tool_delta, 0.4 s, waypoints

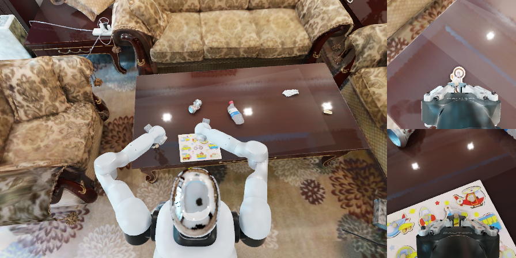R 70 1389 715, 9 95 30, 96 0 -29, 11. L -286 1406 680, -23 95 22, 69 0 73, 11. Camera 1929, -1 87 50, 100 1 0

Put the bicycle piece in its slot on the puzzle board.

R499496502500500501489 L500500500500500500489
